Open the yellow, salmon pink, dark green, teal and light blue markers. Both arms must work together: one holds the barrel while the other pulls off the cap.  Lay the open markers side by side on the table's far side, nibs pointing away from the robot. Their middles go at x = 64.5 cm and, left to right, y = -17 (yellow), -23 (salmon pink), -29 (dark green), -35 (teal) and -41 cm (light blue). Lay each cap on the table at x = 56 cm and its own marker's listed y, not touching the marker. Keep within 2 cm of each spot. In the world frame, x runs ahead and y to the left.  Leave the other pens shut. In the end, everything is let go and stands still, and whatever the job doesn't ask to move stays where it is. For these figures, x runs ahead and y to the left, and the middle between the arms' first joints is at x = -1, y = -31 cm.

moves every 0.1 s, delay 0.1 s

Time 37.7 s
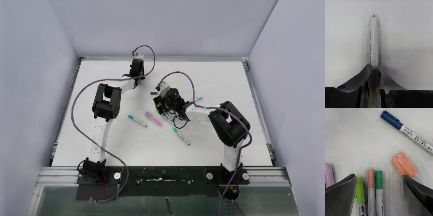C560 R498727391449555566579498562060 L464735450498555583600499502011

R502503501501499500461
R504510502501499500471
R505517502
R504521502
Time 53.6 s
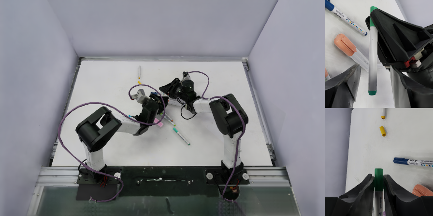C560 R500716409438530573552585509012 L503716388526529592550414513047

hold
hold
R500500500 L500500500500500500460
R500501500499499500490 L500500500500500500460
L500500500500500500464
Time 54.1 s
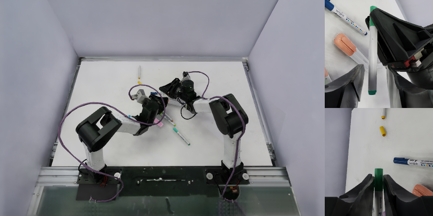C560 R500716409438530573551585509012 L503716388526529592550414513023

L500499500501500499490
L500499500501500499490
L500499500501500499490
R498500504
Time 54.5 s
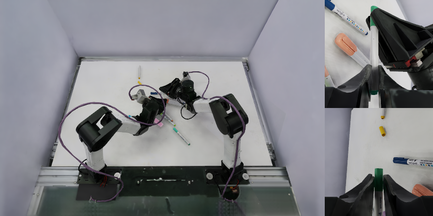C560 R500716409438530572552585508012 L503716388526529592550414513011

R497500509
R494499522
R492501533
R493503545 L503501498
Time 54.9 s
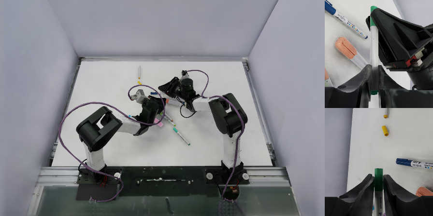C560 R498716410435530570550586510012 L501715390523527593548414514011

R497504553501505498490 L507503494499505501490
R507504548502508497490 L514503489498508501490
R514502552503512497490 L522502484498511500490
R511503538502508497490 L515502488498508501490
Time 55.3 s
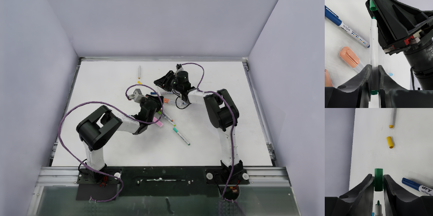C560 R494716422433530568549586510012 L500716390521527594548413514011

R500502525503503495490 L504502495498504502490
R497503515504500492490 L498502500498502503490
R498505508506497485490 L493501503498503507490
R498504506508495480490 L489501505497503512490
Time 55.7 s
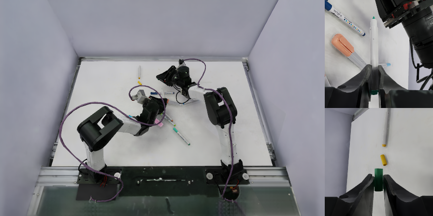C560 R496716430437531571553585509012 L503716388526527593548413512011

R497504506510494476490 L482500511496504520490
R496507504511493473490 L477497514496505525490
R495510502511492471490 L475492516496506528490
R494513501511491470490 L473493514495507530490
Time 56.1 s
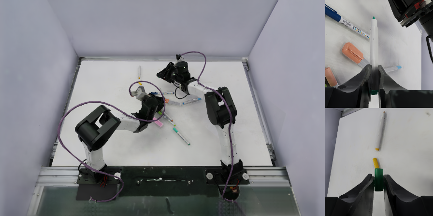C560 R496714432440536571567572520012 L499716392524533592560421513011

R496514501510491470490 L473497512494508532490
R497514501511492470490 L472501510493508534490
R498512501511492470490 L470502510493508534490
R498511501511492470490 L469500510493508534490
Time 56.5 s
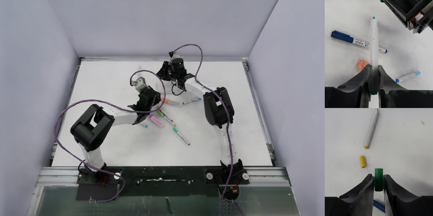C560 R495715433444544571580551532012 L493715398518540590579439511011

R497510502511492470490 L469499510493508533490
R498509503511492470490 L468499510492507533490
R499510503511492471490 L468501510492507534490
R500511502510492471490 L467503510491507534490
